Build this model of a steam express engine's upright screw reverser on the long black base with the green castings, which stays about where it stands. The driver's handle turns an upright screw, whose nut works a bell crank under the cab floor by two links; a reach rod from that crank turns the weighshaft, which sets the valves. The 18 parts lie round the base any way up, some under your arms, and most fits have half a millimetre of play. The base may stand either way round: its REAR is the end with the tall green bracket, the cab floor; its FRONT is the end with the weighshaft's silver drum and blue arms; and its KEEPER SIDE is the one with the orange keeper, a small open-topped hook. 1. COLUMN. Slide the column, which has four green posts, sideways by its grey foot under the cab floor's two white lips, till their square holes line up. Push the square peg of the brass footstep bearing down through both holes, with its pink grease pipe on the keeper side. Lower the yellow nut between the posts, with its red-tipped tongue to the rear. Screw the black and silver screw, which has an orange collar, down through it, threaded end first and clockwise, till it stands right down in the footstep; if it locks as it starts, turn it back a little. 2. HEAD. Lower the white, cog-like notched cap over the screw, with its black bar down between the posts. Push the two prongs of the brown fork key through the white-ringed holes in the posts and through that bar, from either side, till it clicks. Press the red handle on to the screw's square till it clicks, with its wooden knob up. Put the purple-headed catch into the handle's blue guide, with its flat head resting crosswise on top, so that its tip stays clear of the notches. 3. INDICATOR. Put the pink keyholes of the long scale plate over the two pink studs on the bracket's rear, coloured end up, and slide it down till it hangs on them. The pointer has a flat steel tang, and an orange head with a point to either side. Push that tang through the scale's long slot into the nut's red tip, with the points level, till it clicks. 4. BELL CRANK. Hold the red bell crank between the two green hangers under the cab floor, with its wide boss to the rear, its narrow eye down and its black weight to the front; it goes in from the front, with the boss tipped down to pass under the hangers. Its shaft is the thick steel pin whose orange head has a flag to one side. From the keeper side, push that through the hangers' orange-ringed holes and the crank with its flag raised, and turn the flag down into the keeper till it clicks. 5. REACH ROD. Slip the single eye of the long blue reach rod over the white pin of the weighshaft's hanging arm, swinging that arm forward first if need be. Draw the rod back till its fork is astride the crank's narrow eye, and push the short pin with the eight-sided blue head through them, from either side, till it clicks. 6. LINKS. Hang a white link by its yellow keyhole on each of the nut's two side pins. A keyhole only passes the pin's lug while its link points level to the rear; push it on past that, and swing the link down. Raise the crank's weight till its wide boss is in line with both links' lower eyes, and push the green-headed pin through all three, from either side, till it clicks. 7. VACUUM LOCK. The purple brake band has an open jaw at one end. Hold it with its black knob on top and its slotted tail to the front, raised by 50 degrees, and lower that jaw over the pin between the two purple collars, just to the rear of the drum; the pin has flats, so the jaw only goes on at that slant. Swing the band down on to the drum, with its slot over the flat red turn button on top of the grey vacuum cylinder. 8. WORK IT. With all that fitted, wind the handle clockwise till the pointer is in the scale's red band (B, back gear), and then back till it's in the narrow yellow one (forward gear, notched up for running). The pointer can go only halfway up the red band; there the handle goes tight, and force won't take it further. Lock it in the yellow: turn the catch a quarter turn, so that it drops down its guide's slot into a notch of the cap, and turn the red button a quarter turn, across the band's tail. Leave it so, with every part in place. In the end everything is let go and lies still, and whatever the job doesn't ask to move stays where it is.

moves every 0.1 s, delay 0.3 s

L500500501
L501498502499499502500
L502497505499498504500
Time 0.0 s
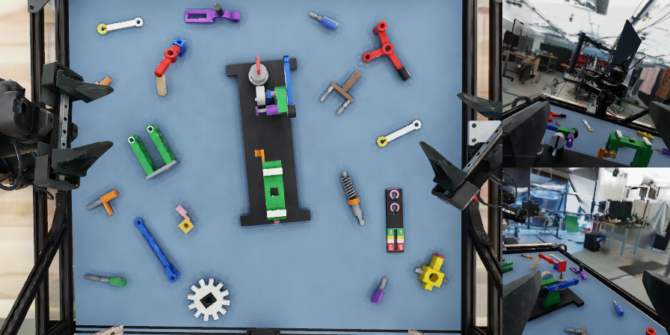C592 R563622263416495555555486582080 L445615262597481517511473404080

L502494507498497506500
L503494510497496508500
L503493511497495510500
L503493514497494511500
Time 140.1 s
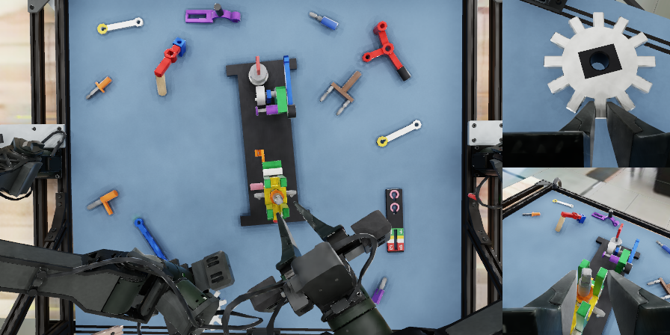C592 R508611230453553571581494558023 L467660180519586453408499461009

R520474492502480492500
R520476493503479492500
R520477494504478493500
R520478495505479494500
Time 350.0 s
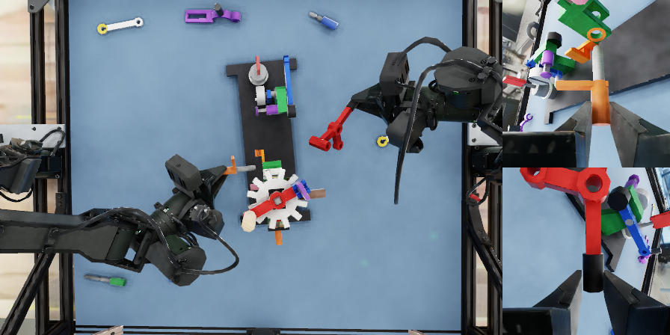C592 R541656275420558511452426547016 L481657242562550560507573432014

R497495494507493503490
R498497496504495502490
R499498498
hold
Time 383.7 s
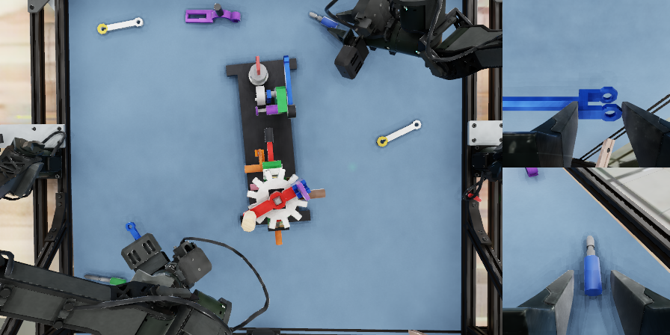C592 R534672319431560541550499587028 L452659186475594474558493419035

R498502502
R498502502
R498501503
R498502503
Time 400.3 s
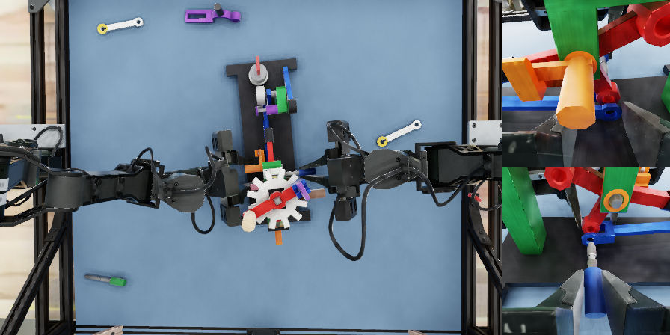C592 R518667241415551491489500599013 L502667241593535513511509401035

L500496501497500500490
L499496500496500500490
L500497500497500499490
hold
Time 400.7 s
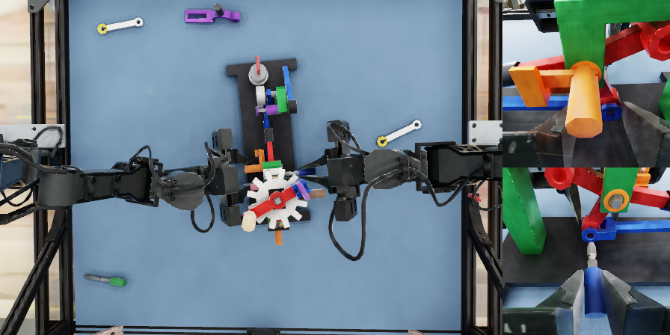C592 R518667241415551491489500599013 L502666241593535512511505401035

hold
hold
hold
hold
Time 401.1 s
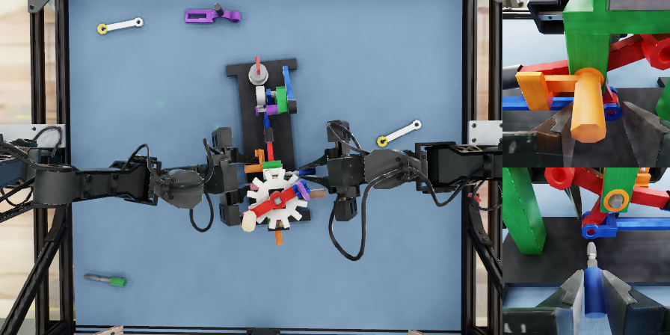C592 R518667241415551491489500599013 L502665241593535510511501401035

R496500500
R492499499
R492499500
R492499500
R493500499
R492499499
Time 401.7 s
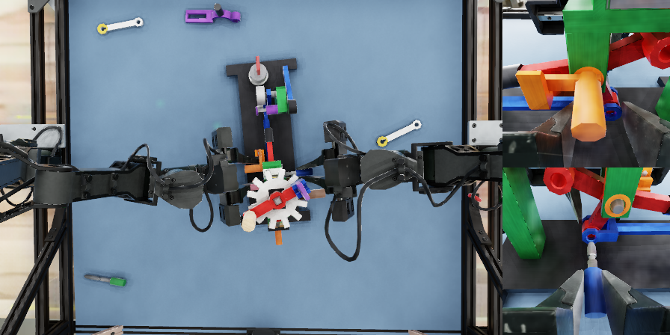C592 R517666240415551490489500599013 L502665241593535510511501401035

R496500500
R495499500
R495499499
R494499499
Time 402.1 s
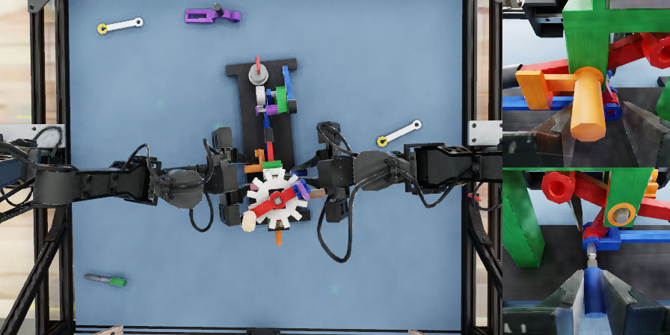C592 R514667240415551490489499599013 L502665241593535510511501401035

R494499500
R495499500
R496499499
R496499499
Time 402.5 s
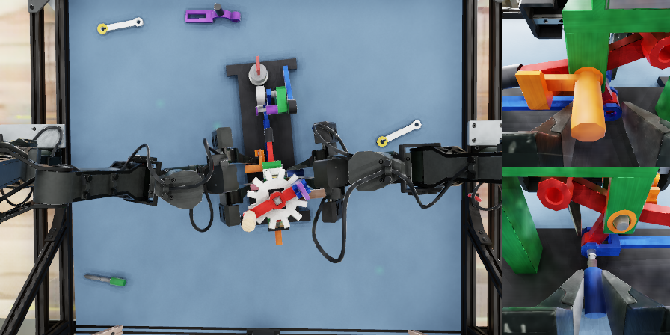C592 R512667240415551491489499599013 L502665241593535510511501401035

R496499500
R496499499
R497499500
R497499499
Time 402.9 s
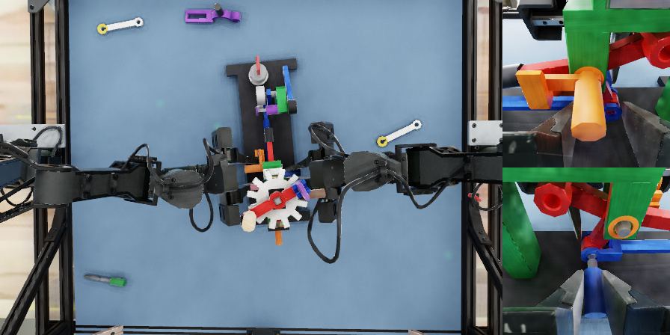C592 R511667240415552491489499599013 L502665241593535510511501401035

R497499499
R497500499
R498499500
R497499499
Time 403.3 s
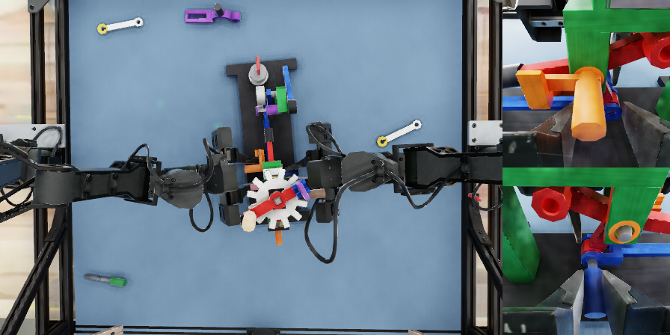C592 R510667240415552491489499599013 L502665241593535510511501401035

R497499499
R497500500
R497499500
R497500499
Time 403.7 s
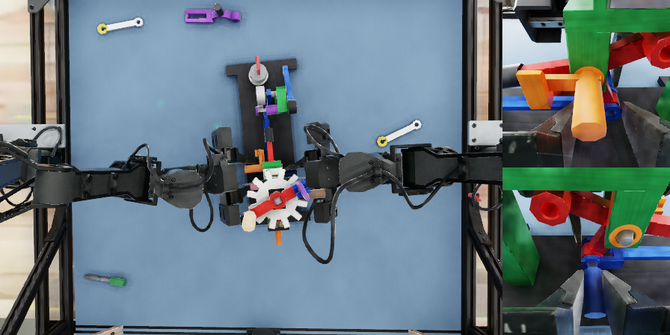C592 R509667240415552491489499599013 L502665241593535510511501401035

R497500499
R497499500
hold
hold
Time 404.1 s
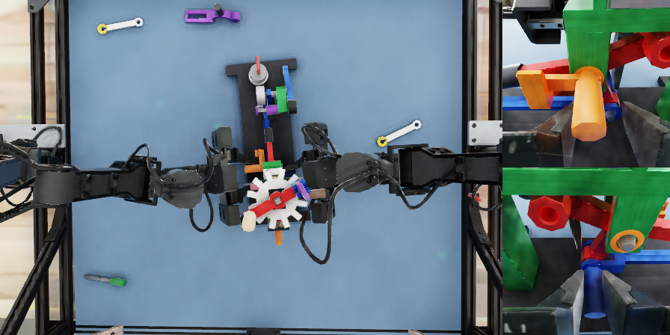C592 R508667240415552491489499599013 L502665241593535510511501401035

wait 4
R500500500500500500514
hold
hold
R500499500500500501493
R500500500500500500491
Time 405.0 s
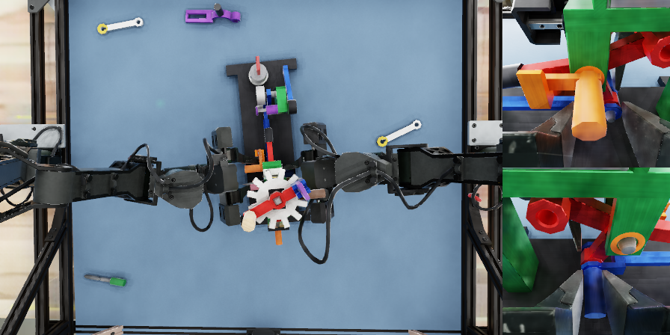C592 R507667239415551491489499599019 L502665241593535511511501401035

R501501500500500500494
hold
hold
hold
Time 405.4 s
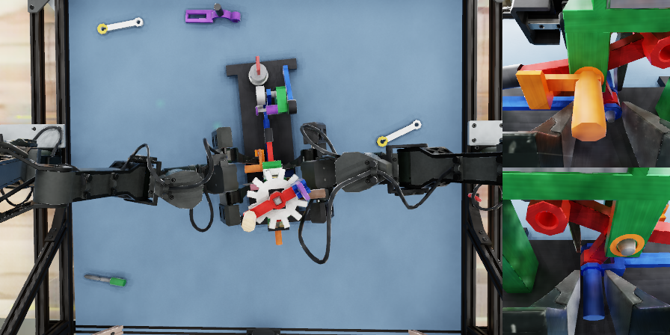C592 R507667240415551491489499599018 L502665241593535510511501401035

R504497500
R510495501
R512494501
R512493500
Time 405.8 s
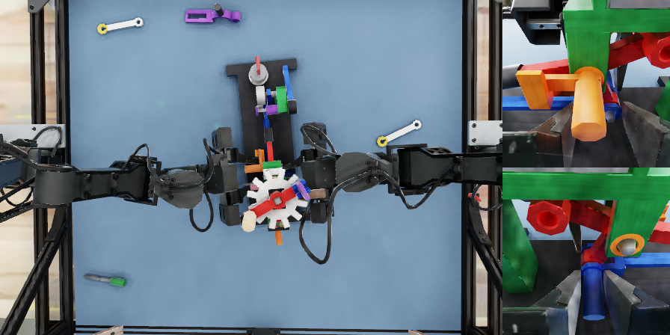C592 R507666239414551491489499599018 L502665241593535510511501401035

R512487501
R513481501
R513478502
R514479501
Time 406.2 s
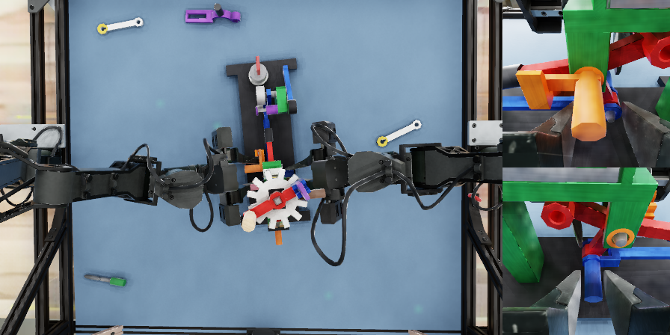C592 R512663240414551491489499599018 L502665241593535510511501401035

R509488500
R503497500
hold
hold
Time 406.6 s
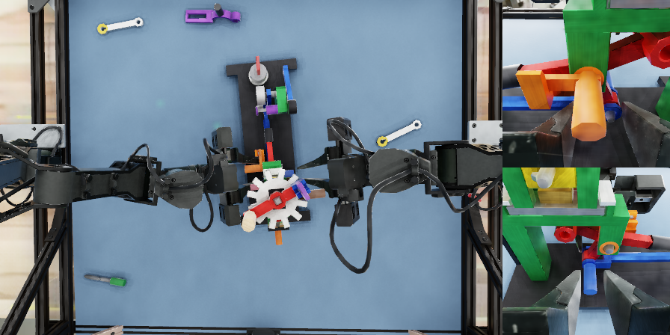C592 R516655240414551491489499599018 L502665241593535510511501401035

hold
hold
L500500500500500501514
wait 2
L500500500500500499492
L499500500500500500491
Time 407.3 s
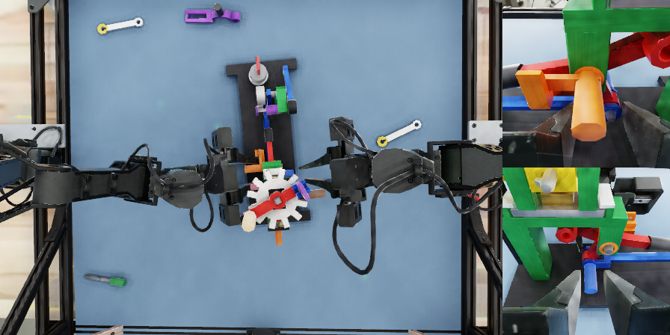C592 R517654240414551491489499599018 L502665241593536510511501401040

L500500501500500500494
hold
hold
hold
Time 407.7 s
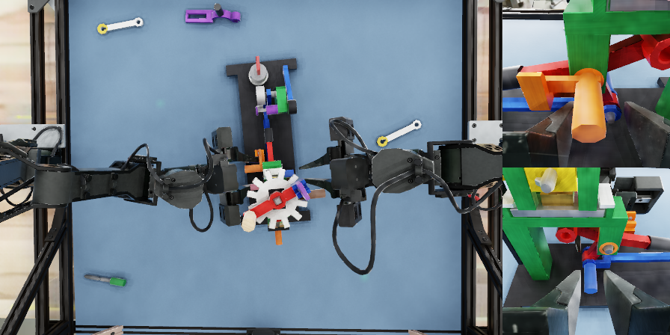C592 R517654240414551491489499599018 L502665241593535510511501401039

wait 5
L489496498
L469488496
L463489496
L479494499
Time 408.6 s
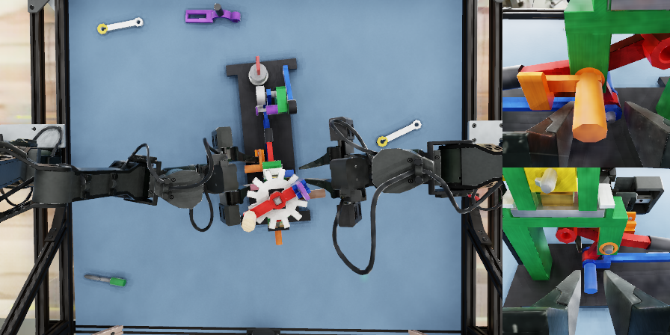C592 R517654240414551491489499599018 L501664241593535510511501401039

L494498500
hold
hold
hold
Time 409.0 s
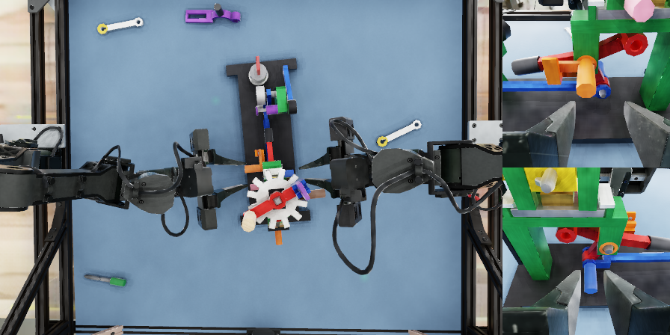C592 R517654240414551491489499599018 L491661239593535510510502401039

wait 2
L501499501498499500500
L501497501492499501500
L503494504484497502500
L503490504476496503500
L501487506472495504500
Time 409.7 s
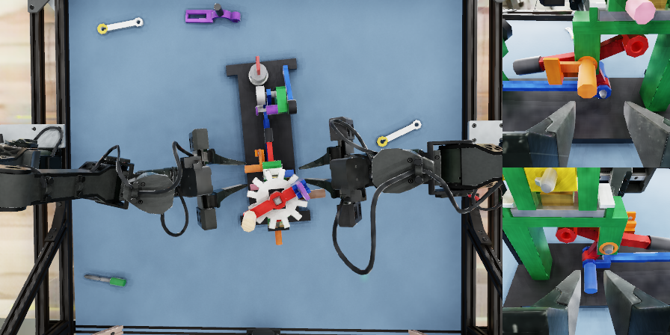C592 R517654240414551491489499599018 L491661240593535510511499401039

L499486506470495505500
L497485505471494505500
L496485504474494505500
L496488503479495504500
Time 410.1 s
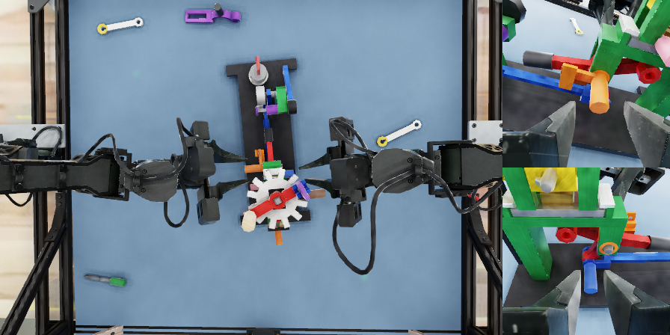C592 R517654240414551491489499599018 L492657242591541504518468407039

L497492502486497503500
L499496501494499501500
hold
hold
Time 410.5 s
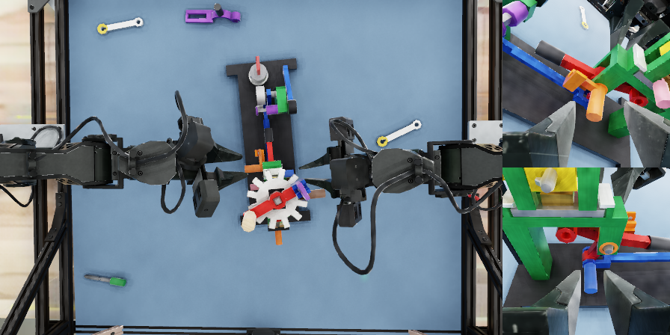C592 R517654240414551491489499599018 L490652244589546497527443423039

hold
hold
hold
hold
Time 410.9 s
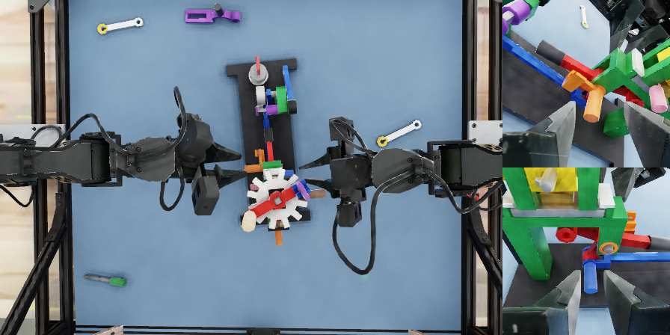C592 R517654240414551491489499599018 L490651244588546495528439426039

hold
L500501503499499501500
L500504513496495503500
L500506526492489506500
L498509538488484508500
L494512548484479510500
L489513558480474511500
L482515564476469512500
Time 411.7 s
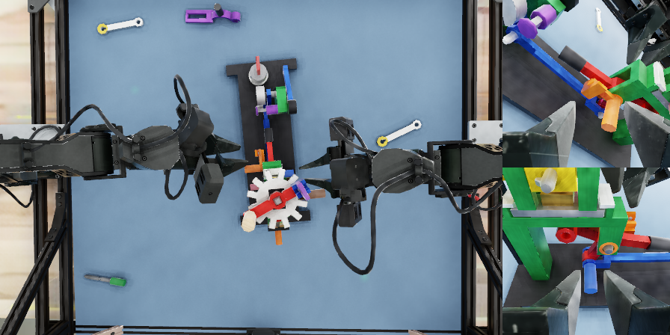C592 R517654240414551491489499599018 L490653251586551500539436434039

L474515567474465512500
L465514569473461512500
L457512567472458510500
L450512562471457509500
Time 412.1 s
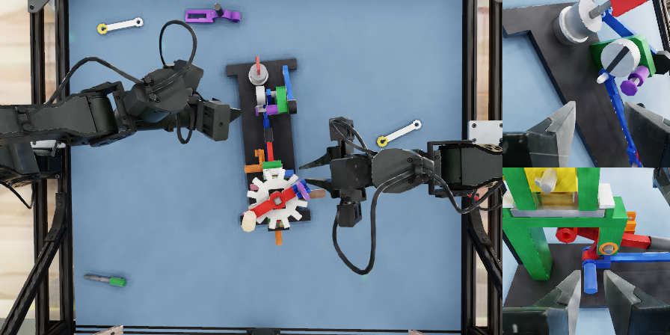C592 R517654240414551491489499599018 L483659274574566514567430475039

L445509556471456507500
L441506549471454506500
L439503541473454505500
L440502532475457505500
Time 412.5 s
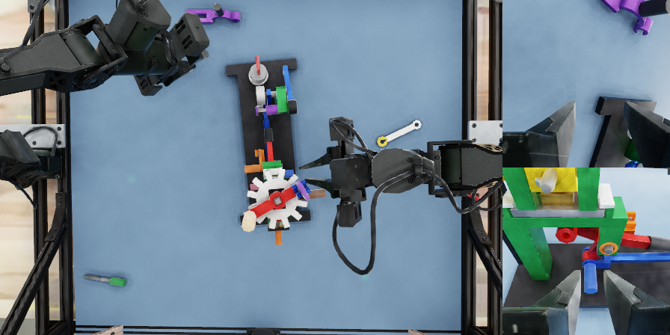C592 R517654240414551491489499599018 L465664300552582522570444543039

L443499524477460503500
L448497518480463502500
L455496512483467502500
L464497507486474502500
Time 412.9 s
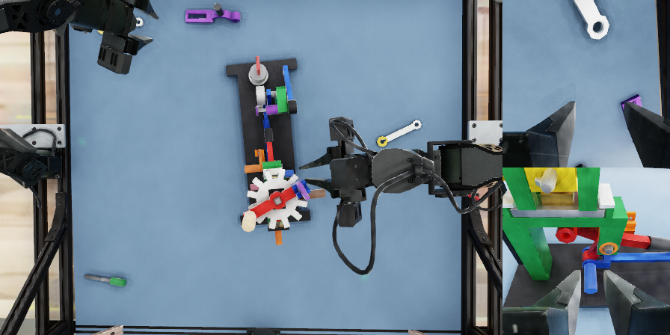C592 R517654240414551491489499599018 L440666315533593517529473592039

L475497504490481501500
L485497503494488500500
L495498501498495500500
hold
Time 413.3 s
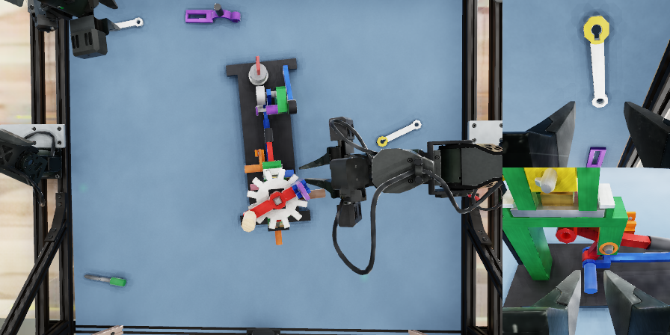C592 R517654240414551491489499599018 L423664318526596508488495599039

hold
hold
hold
hold
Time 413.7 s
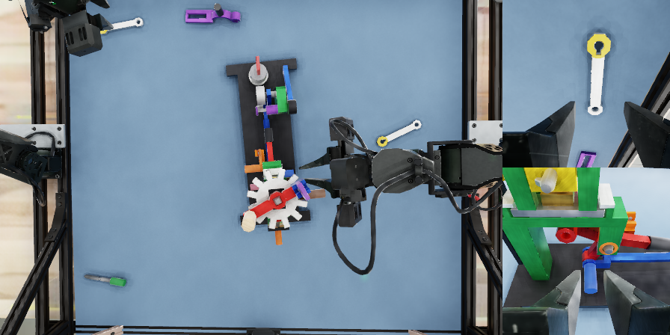C592 R517654240414551491489499599018 L420664319525597506481499598039

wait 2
L501504500500500500489
L502508500500500500489
L503510500500500500493
L503509501
L502506501
L501506500
